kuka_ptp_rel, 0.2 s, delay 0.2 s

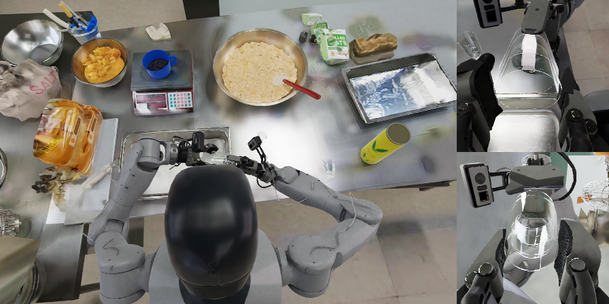R joints -34 -33 5 -100 75 -39 35, 376 -38 244, 26 91 33, 1 34 -94, 44. L joints 54 -60 -63 -104 18 -52 -56, 379 4 257, -1 -94 -34, -100 1 0, 53. Camera 29 -46 1209, 36 0 -93, -4 -100 -2

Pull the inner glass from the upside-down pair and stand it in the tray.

R: PTP_REL {A1 -0.05, A2 -0.13, A3 0.00, A4 -0.19, A5 -0.27, A6 0.00, A7 -0.29}
R: GRIP(0.0)
L: PTP_REL {A1 -1.03, A2 3.44, A3 1.51, A4 -0.36, A5 -0.71, A6 0.13, A7 3.05}
L: GRIP(12.1)
